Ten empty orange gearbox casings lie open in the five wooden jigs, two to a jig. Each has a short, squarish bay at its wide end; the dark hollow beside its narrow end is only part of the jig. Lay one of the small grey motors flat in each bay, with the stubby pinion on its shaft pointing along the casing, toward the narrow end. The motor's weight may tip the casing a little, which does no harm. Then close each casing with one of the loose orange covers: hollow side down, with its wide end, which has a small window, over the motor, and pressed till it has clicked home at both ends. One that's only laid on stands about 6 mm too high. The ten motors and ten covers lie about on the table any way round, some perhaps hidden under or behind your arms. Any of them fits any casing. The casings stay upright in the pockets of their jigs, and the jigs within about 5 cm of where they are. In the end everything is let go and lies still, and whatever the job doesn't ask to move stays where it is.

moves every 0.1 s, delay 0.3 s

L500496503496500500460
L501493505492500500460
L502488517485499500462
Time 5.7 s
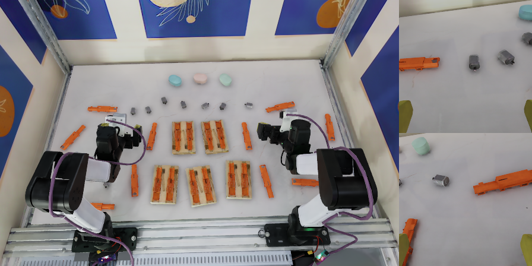C559 R564726398483547587598517510093 L424723397500539592599510495093

L504482527481498500482
L504488537472498499490
L504503537461497498500
L505525534451496497500
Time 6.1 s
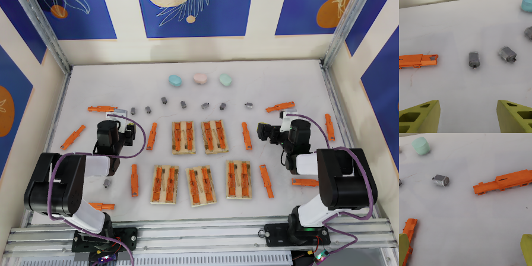C559 R564726398483547587598517510093 L425719403500548588599511495037

L504541526445496496500
L503552507447497495500
L504554491451497494500
L501550474463498495500
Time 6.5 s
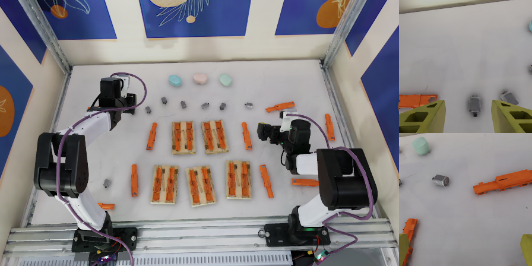C559 R564726398483547587598517510093 L426714426498571571600508495036

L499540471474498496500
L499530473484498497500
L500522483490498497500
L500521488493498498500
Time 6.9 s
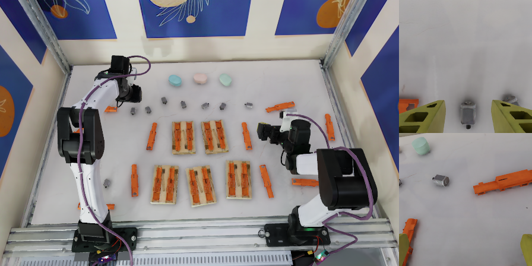C559 R564726398483547587598517510093 L428727428500590543600503493036

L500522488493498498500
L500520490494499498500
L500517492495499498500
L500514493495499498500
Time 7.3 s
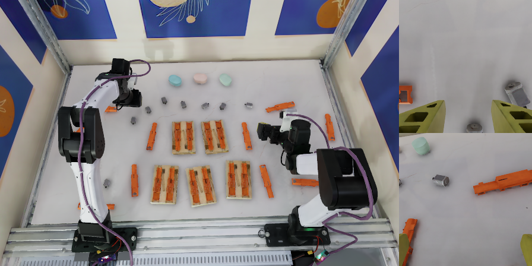C559 R564726398483547587598517510093 L428728426500592540600503494036

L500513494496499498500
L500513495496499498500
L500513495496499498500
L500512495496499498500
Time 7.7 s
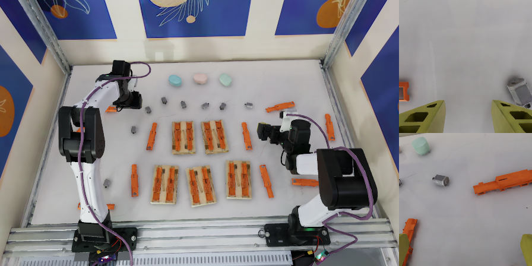C559 R564726398483547587598517510093 L428730425500592538600503494036

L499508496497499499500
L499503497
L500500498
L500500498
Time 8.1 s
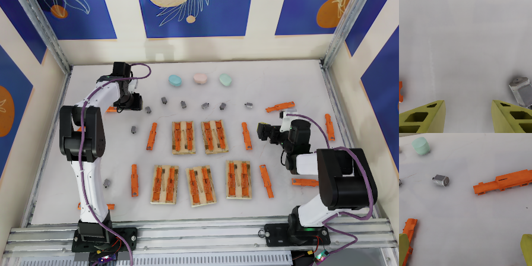C559 R564726398483547587598517510093 L428733424501593536600501494036

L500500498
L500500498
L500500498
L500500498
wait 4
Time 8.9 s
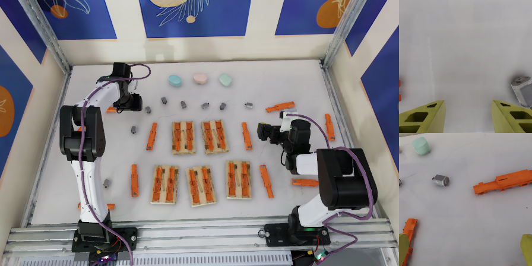C559 R564726398483547587598517510093 L428733424501594535600501495036

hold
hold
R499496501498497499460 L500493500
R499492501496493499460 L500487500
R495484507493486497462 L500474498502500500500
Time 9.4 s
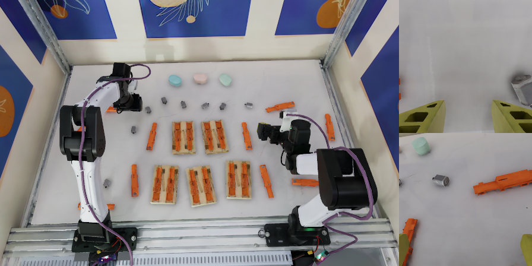C559 R564726398483547587598517510093 L428733424501594535600501495036

R490473515493480496482 L500460499505499500500
R481474524489471493491 L503450485510499499500
R474484524484464490500 L505440472515499499500
R469499526479457485500 L507451457518499499500
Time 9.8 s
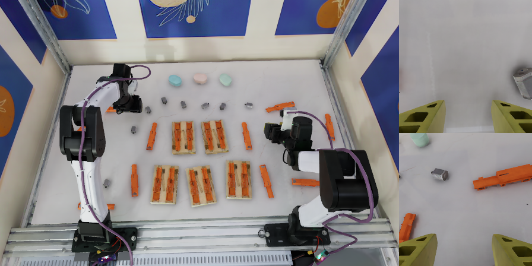C559 R565723400478552582598516516037 L427734421501595531600501495036

R466516523475454482500 L508467458521499500500
R464524519476451478500 L509493475520499500500
R463524515478450476500 L508508493519499500500
R462526509482450476500 L504507514518498501500
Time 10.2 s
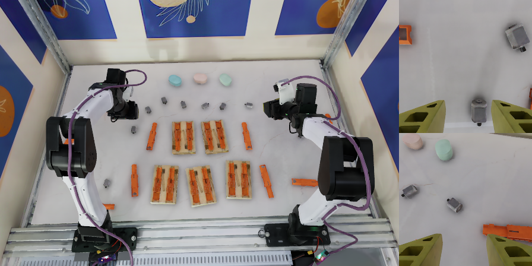C559 R560714418463564567589505545037 L427725404502593536600500497036

R466529504484453476500 L502500522517498501500
R478536492487459478500 L502490528517499501500
R488540485489465479500 L502491525515499501500
R495539479490476485500 L501495519511500502500
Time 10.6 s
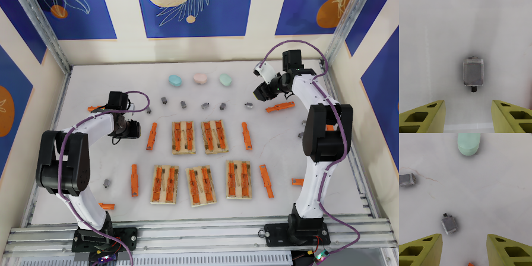C559 R551717431458579544565493575037 L429734395502592538600499497036

R498534481492484491500 L501497515509500502500
R498527485494491495500 L501496514508500502500
R497524488495494497500 L501495512507500502500
R497525487494496498500 L501494512506500502500
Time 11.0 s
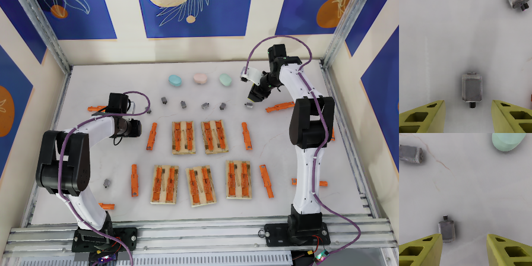C559 R547727432463589527537488592037 L429734399503589546600498497036

R496524488494496499500 L501494512506500502500
R495520491495497499500 L501494512506500502500
R495518493496497499500 L501494512506500502500
R495517493496497499500 L501494510506500502500
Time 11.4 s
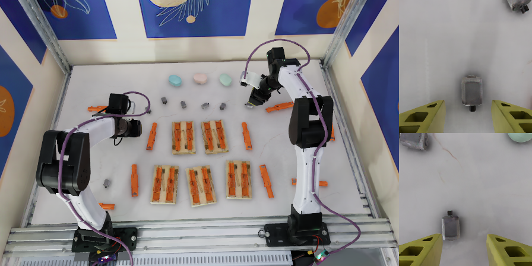C559 R548729430464590524535489593037 L429735399503589546600498497036

R495517492495497500500 L500495508504500502500
R495517491495497500500 L499497504
R495517491495497500500 L499499502
R495515492496498500500
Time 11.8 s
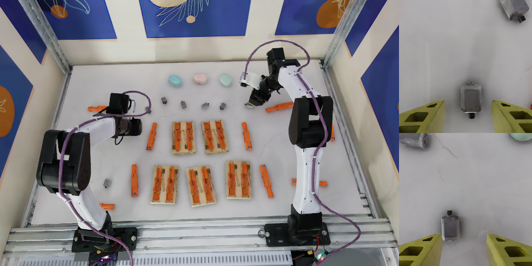C559 R548730430464590525534488593037 L430734401502587550600500497036

R495509494497498500500
R497503496
hold
hold
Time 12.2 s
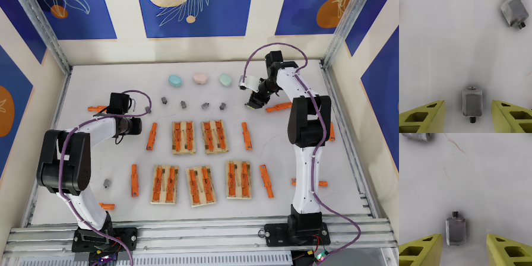C559 R547734429464591521533491594037 L429733402501586551600501497036

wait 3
R500498500
R500498501
hold
R500498501
hold
R501502499 L502503499
R501506498 L503507499
R501509497 L503510498
R501510496 L503510498
R501508500 L501511498
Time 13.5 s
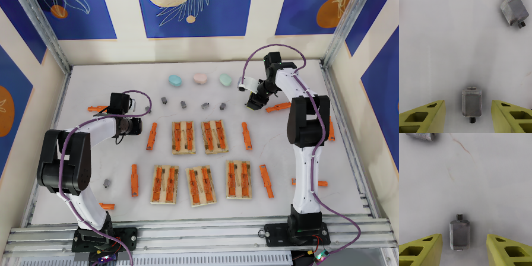C559 R546735428464591520532492594037 L430734402501586550600501497036

R501506503 L500512497
R501506505503500501500 L498514497
R501505504 L498511497
R501504504 L498508497
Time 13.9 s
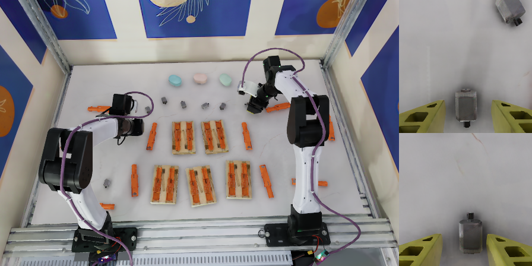C559 R547738426464592518532494595037 L431736402502586551600501496036

R501504503 L498505498
R501503502 L498504497
R501503502 L498505496
R501503502 L498505496
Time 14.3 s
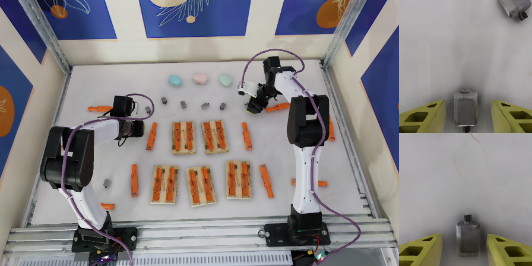C559 R546739427464592519532493595037 L431738402502586550600501496036

R501503501 L498504497
R500502501
hold
hold
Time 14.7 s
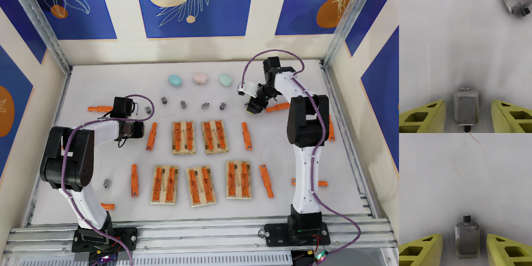C559 R546739427464591519532492595037 L431739401501586550600501496036

hold
hold
hold
R500500499500501500473 L500500499500499500473
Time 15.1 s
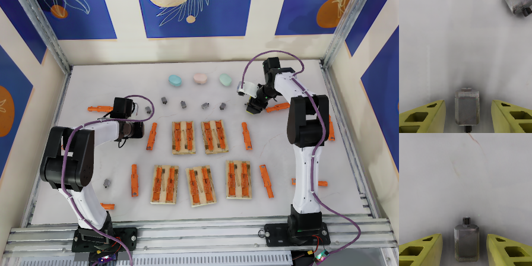C559 R546740427464591520531492595037 L431739401501586551600501497036

R500500500500501500473 L500500499500500500473
R500499500500501500487 L500500500500500500486
R501499499500501499492 L500500499500500500491
R501499500500501499492 L500500499500500500491
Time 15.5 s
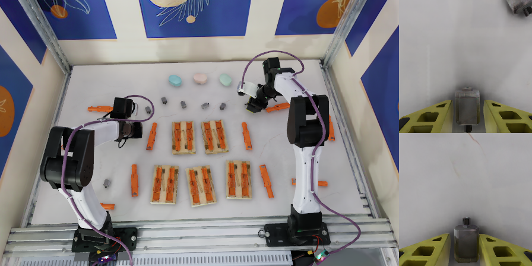C559 R546740427463591520531492595021 L430739401501586551600501497021

R501499500500501499492 L500500499500500500491
R501492500 L500493499
R501485500 L500486499
R502470499499502499490 L500470499
R502455500500504500490 L501455499
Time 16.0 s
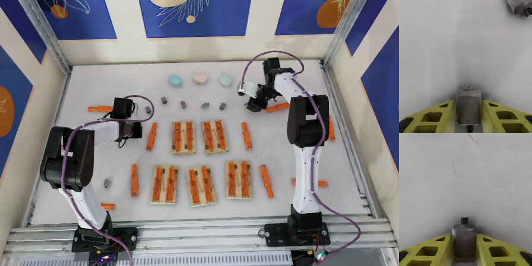C559 R546740427463591520531492595019 L430739401501586551600501497019

R500438489500512500490 L519443501500499499490
R498427477500520500490 L538436503502497499490
R494432450500527500490 L563450500502497498490
R487445431500532501490 L576468495500495498490
R484467421499534501490 L578483493498492499490
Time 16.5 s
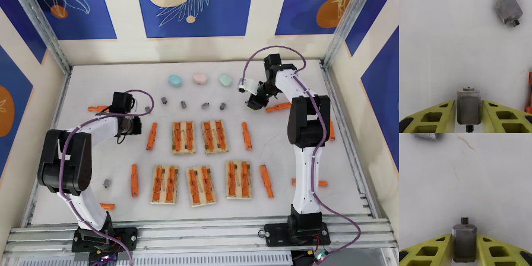C559 R546733426464591520537494593019 L433731402500586550600501498019

R484478429502537501490 L576493496497490500490
R487482436505539501490 L573500498497488500490
R488483437506541501490 L571501497497488501490
R489481438508542502490 L568499498498488501490
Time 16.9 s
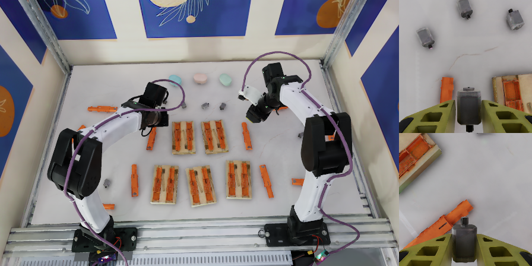C559 R541721395470593522563502578019 L465720403504585553600498496019

R490482438508543503490 L565498499499489501490
R492484436507544503490 L549505497498490502490
R494486435507546503490 L536513496498491503490
R499494435505546502490 L513519496497492505490
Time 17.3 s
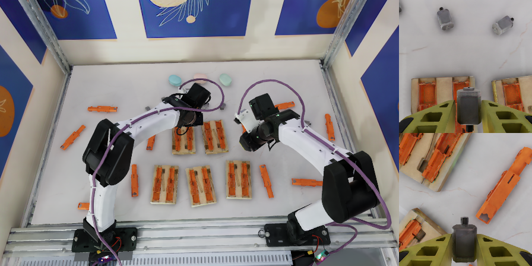C559 R534720368478593530584503555019 L493721403504585553600495501019

R505502437504546502490 L499521497498494505490
R512515456504544501490 L492516498498495504490
R515523474506541500490 L492512500499497503490
R516522495508532500490 L493512500500498503490
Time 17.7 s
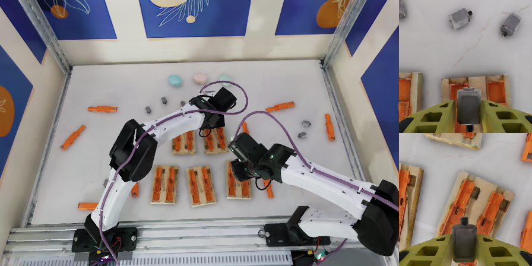C559 R526719343484592536596506528019 L504727402501585552600495507019

R512518505508522500490 L493513500500498503490
R507510510509513501490 L495510502500498503490
R500505512509508502490 L497505503
R498502512509504502490 L497504503
